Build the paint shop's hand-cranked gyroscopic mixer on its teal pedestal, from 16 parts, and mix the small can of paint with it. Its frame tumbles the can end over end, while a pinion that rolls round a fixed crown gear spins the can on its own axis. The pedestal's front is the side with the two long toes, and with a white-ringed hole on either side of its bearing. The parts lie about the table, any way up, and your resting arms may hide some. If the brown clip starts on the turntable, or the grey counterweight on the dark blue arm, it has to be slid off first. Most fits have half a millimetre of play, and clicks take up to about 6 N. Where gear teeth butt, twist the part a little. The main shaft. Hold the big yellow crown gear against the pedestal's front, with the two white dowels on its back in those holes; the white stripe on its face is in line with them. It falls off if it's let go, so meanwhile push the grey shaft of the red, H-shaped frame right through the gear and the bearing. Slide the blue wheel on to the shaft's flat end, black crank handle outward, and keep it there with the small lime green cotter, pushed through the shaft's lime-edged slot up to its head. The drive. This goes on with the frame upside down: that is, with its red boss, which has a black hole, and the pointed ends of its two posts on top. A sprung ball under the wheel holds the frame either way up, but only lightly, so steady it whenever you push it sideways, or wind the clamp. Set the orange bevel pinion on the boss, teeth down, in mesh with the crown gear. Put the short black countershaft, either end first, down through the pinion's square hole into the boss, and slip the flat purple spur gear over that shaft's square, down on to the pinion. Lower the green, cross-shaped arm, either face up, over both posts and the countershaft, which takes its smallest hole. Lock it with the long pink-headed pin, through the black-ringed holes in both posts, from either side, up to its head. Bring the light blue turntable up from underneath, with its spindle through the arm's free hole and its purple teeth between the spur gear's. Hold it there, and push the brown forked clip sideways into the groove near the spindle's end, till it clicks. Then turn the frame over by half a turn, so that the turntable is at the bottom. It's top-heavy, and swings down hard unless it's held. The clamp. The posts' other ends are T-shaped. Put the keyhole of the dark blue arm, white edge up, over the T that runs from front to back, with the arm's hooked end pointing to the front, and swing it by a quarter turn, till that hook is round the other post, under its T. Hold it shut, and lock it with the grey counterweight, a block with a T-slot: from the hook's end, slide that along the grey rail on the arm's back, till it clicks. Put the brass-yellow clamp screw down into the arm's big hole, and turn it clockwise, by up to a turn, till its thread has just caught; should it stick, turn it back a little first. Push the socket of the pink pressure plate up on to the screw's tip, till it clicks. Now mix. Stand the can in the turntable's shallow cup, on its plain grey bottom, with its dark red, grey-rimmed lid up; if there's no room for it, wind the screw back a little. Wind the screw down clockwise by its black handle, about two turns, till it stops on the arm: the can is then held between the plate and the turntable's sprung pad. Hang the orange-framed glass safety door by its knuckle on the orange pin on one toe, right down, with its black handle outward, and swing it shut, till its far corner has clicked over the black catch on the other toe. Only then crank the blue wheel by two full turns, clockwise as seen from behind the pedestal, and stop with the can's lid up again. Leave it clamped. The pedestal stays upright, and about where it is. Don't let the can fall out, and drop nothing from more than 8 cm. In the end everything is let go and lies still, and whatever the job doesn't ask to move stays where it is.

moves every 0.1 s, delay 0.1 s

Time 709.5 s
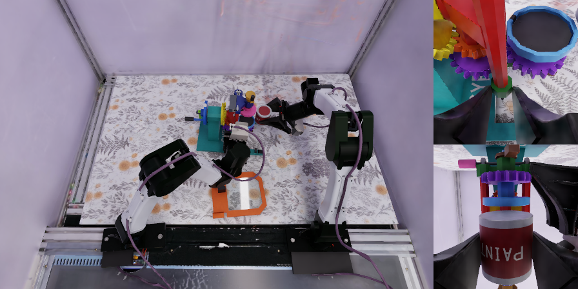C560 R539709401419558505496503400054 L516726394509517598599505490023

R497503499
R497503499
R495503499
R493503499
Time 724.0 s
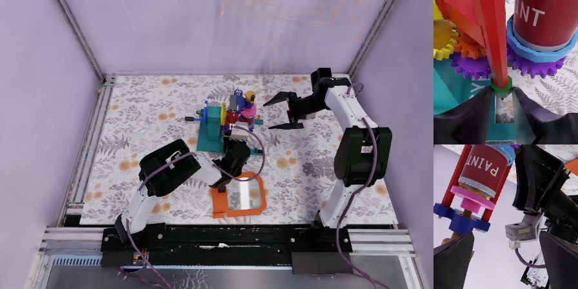C560 R542690388427567514526547416077 L516726394509517598599505490023

R503485470523484483463
R504487470523484483463
R506488471523484482473
R506489471523484482500
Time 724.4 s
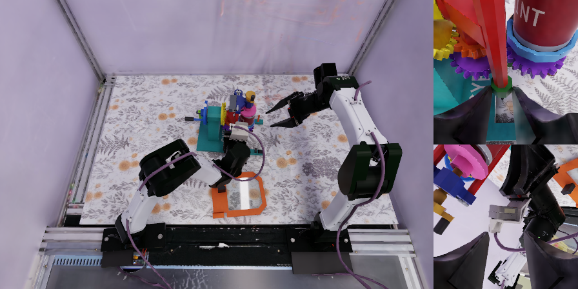C560 R542682380432571520544561433041 L516726394509517598599505490023

R507490470523484482500
R509491471523484482500
R510493473523485481500
R511496475522485481500
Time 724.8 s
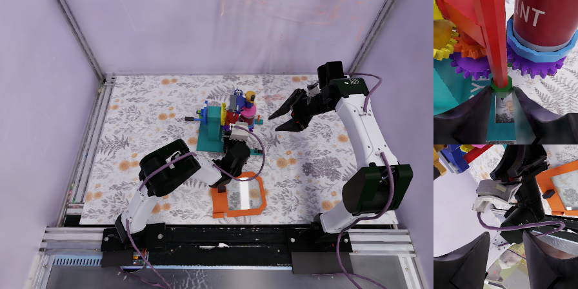C560 R543675371438573527560567456041 L516726394509517598599505490023

R507503488521485480500
R504508501521485480500
R500512514521486480500
R499510523523486480500
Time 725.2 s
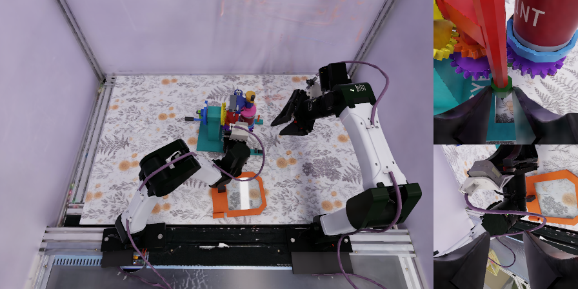C560 R543674366444577531574563478041 L516726394509517598599505490023

R497505531526487481500
R495501537528487482500
R493498540529487482500
R492496542530487482500
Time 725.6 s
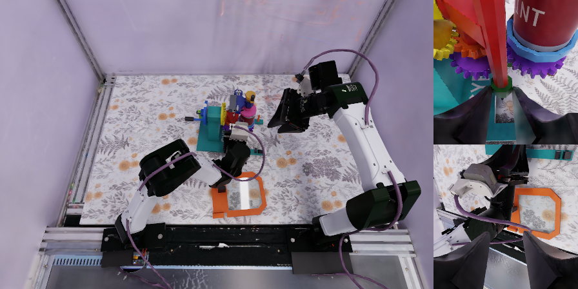C560 R541675370449578537584554501041 L516726394509517598599505490023

R491493542530488482500
R490490543531489483500
R489486543531490483500
R487484543532490483500
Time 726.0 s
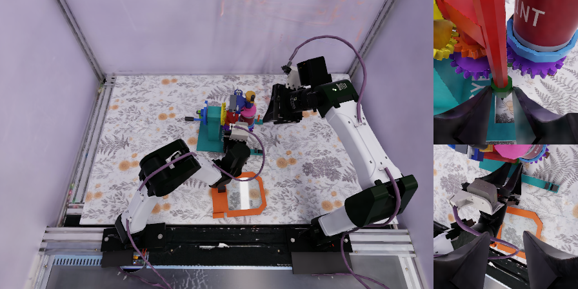C560 R538673377453575546588540524041 L516726394509517598599505490023

R485481543532490483500
R484478543532491484500
R483475542533492484500
R482472541533493485500
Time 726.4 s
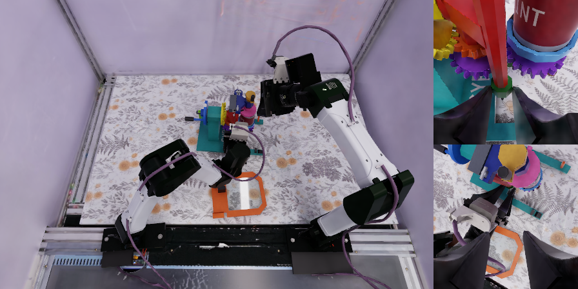C560 R533670382456571555588523541041 L516726394509517598599505490023

R485474536529495487500
R488476533525498490500
R494481528519501494500
R496486523514502497500
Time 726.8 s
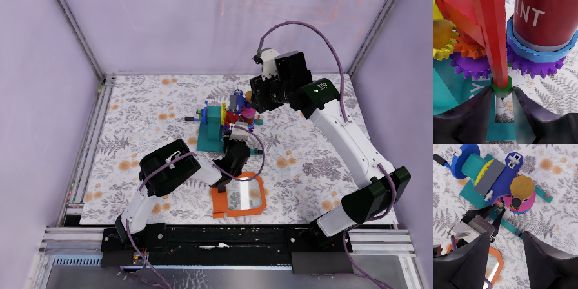C560 R529665388457563565585503553041 L516726394509517598599505490023

R497488520511503498500
R497489518509503499500
R497490517509503500500
R496490516508503500500
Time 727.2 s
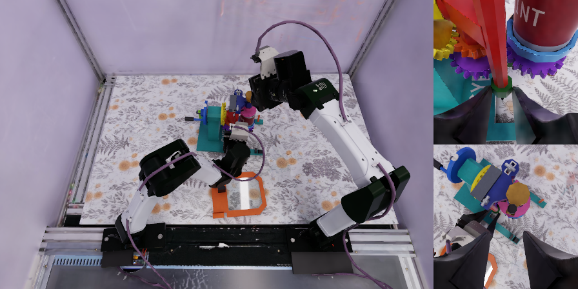C560 R529665389458562566585500553041 L516726394509517598599505490023

R496491514507503500500
R496493510506502500500
R498495507504502501500
R500495503503501501500
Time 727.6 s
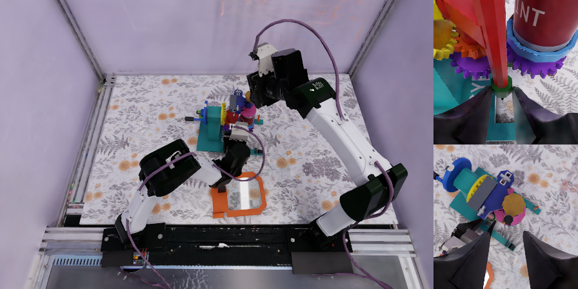C560 R528663392460558571586497551041 L516726394509517598599505490023

R501498501
hold
R501501497
R501502497
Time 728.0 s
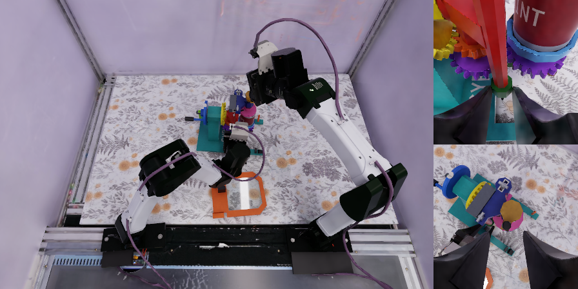C560 R528662393460557572586496551041 L516726394509517598599505490023

R501502497
R501502497
R501502497
R501502497
R501502497
R501502497
R501501498
R501500498
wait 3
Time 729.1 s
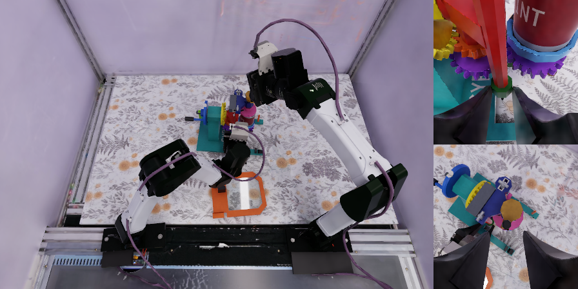C560 R528662393460557572586496551041 L516726394509517598599505490023

hold
hold
hold
hold
hold
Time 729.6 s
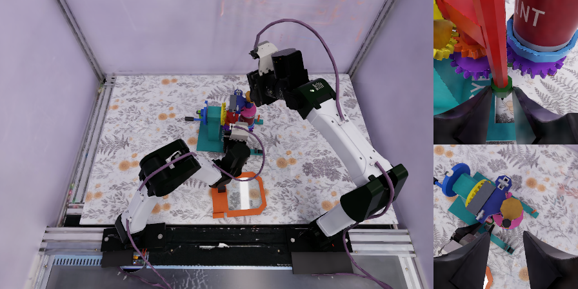C560 R528662393460557572586496551041 L516726394509517598599505490023

hold
R498507504500500500491
R496512508500500500491
R495516510500500500494
R494513512
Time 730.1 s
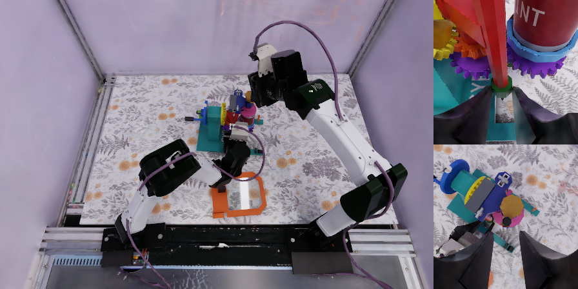C560 R528665392461559571586496551032 L516726394509517598599505490023

R493510514
R493509515
R493509515
R493509514
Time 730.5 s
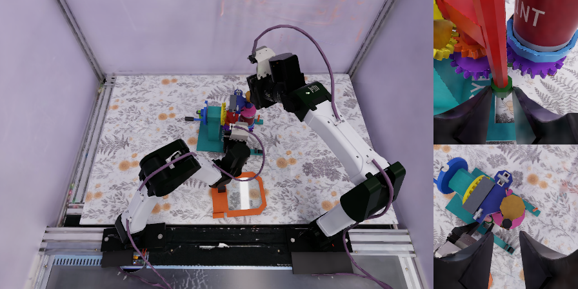C560 R528667394461558571586496551032 L516726394509517598599505490023

R493511514
R493513515
R494513514
R494511513
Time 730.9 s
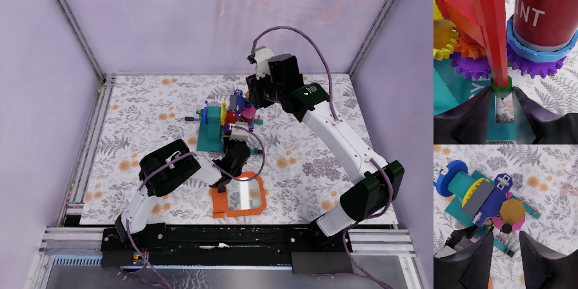C560 R527669395461558571586496551032 L516726394509517598599505490023

R495508511
R495506510
R496506510
R496506510
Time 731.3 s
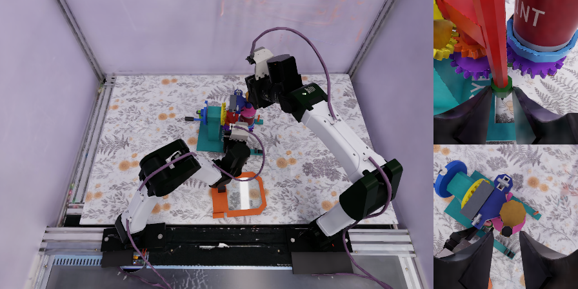C560 R527669396460558571586496551032 L516726394509517598599505490023

R497506508
R498504505500500500468
R499501502500500501468
R500499501500500501479
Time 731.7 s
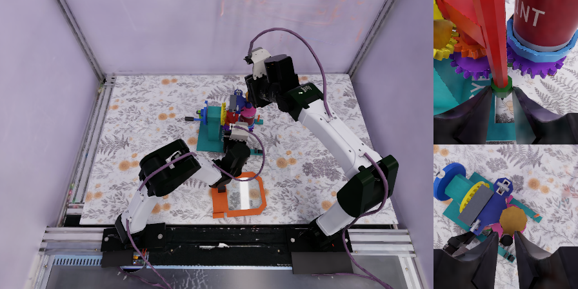C560 R526671397460558571586496551011 L516726394509517598599505490023

R500499500500500501490
R499499500500500500490
R499499500500500500490
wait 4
R498500500
R497500499
R495501499
R493501500
R489501501
R486501502
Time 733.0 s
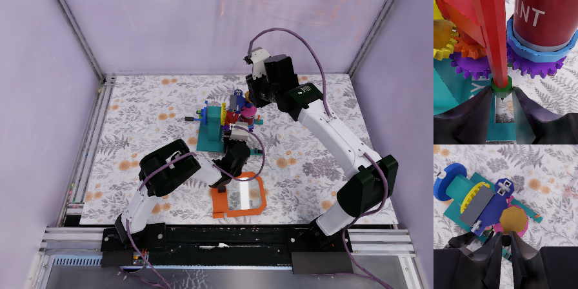C560 R524671397460558571586497551011 L516726394509517598599505490023

R486501505
R487501507
R490501509
R493501510
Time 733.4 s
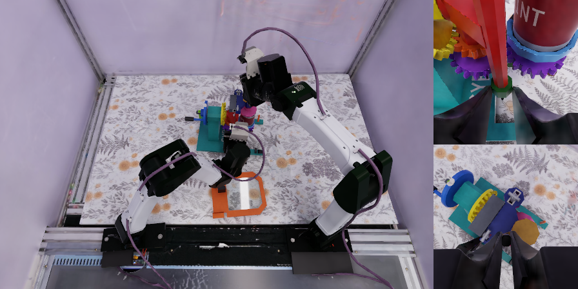C560 R520671399458557571585497552011 L516726394509517598599505490023

R497502512
R499502514
R502502514
R504502514
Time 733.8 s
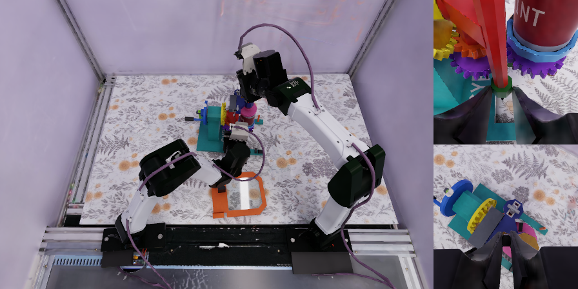C560 R518671404460556572586497551011 L516726394509517598599505490023

R506503512
R508503511
R510503509
R511503508
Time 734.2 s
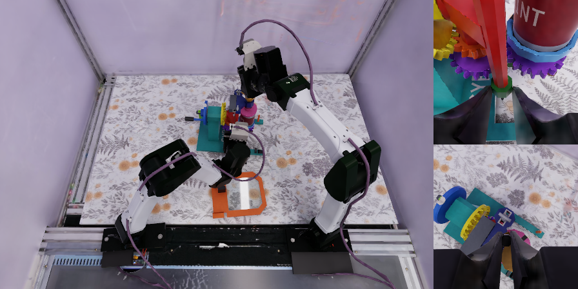C560 R520671408461556573587497549011 L516726394509517598599505490023

R513504506
R515504505
R517504502
R518505500
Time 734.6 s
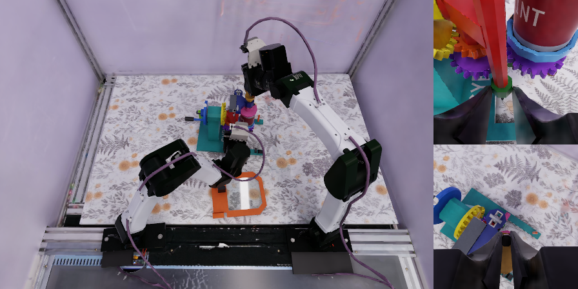C560 R523672409459557572587499550011 L516726394509517598599505490023

R518505496
R519504492
R520505489500500496490
R520505485499500496490
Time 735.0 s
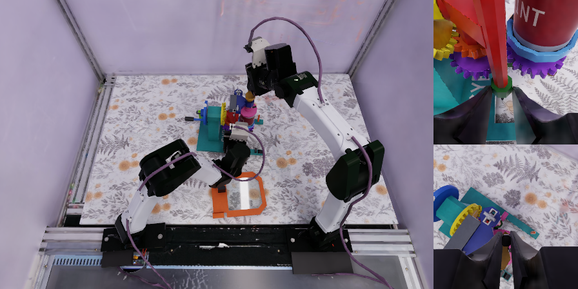C560 R526672409458556572586499551011 L516726394509517598599505490023

R516506481498500496490
R513506478498499497490
R509506476497499497490
R505506473497499497490
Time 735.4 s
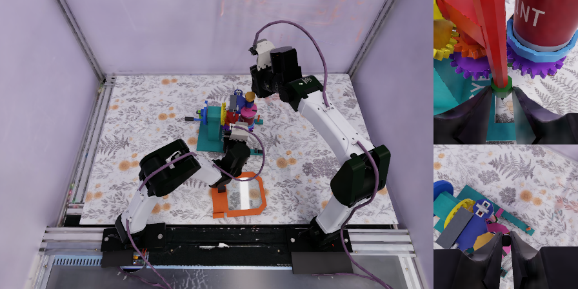C560 R529672407459555573587498550011 L516726394509517598599505490023

R501506474497499497490
R498507473497499497490
R493506474496499497490
R489507475496498498490
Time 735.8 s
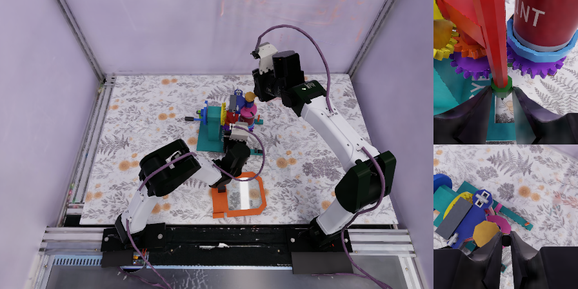C560 R530672404462555574587496548011 L516726394509517598599505490023

R485507477495498499490
R481507476495497499490
R477507478495496500490
R473508478494494500490
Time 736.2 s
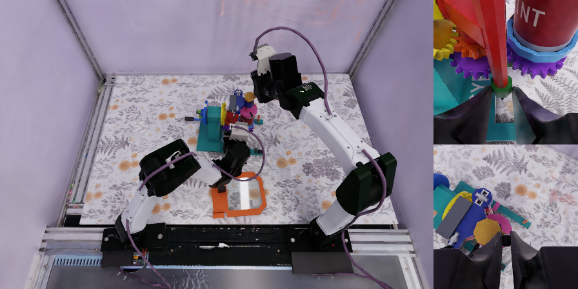C560 R530672403466555577589493544011 L516726394509517598599505490023

R469508481494493501490
R466508484494492502490
R464508487493491503490
R462509491493490503490
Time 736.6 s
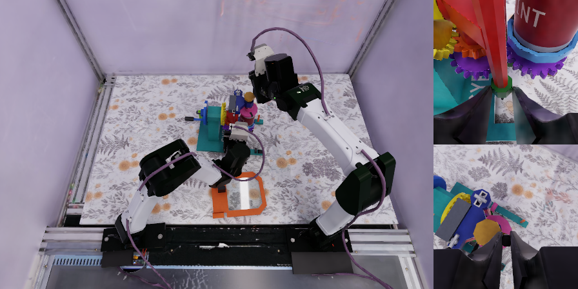C560 R529671403470555578590490542011 L516726394509517598599505490023

R462509489493490504490
R464510488493489504490
R466511486493489504490
R466511487492489505490
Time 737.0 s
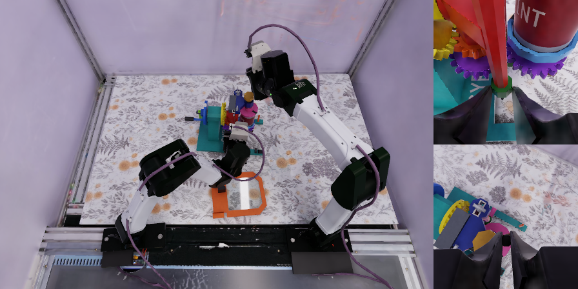C560 R528671406471554579591490541011 L516726394509517598599505490023

R467511489492489505490
R469511490492489504490
R472511489492489504490
R474511488493490504490
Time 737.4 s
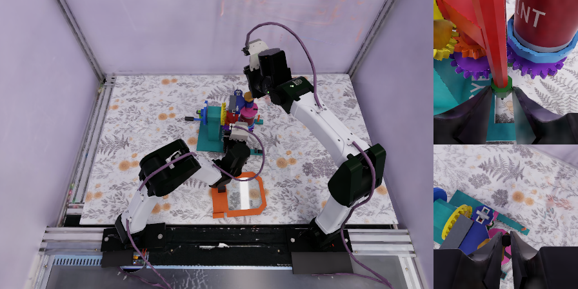C560 R525671408469554578590491542011 L516726394509517598599505490023

R479510486493491503490
R481510485493492502490
R483510485493493502490
R484510485493493501490
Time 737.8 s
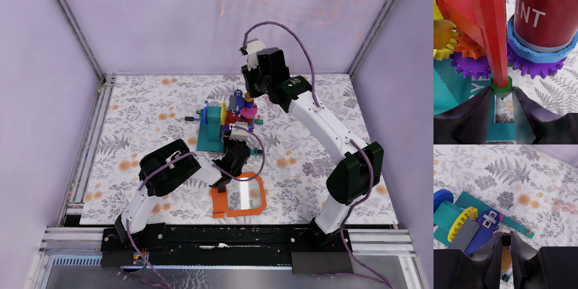C560 R523671409466554577589493545011 L516726394509517598599505490023

R485510485493494501490
R488510486493495501490
R495510489494497500490
R501509494495499499490
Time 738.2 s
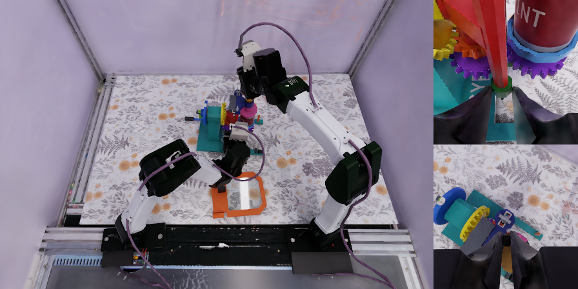C560 R519672406461555574587495549011 L516726394509517598599505490023

R503509496496500499490
R503508496496500499490
R504508497497501498490
R504508498497501498490
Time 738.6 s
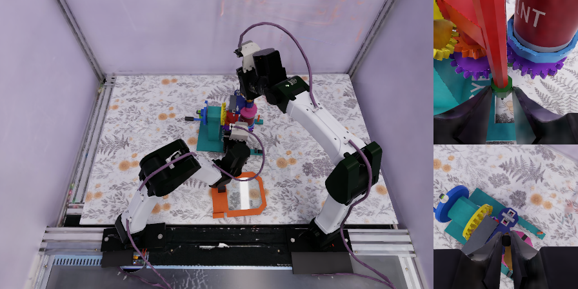C560 R518672406460555573586496550011 L516726394509517598599505490023

R504508498497501498490
R503507498
R503507498
R503507499
R503506499
R503506499
R503506499
R503506499
R503506499
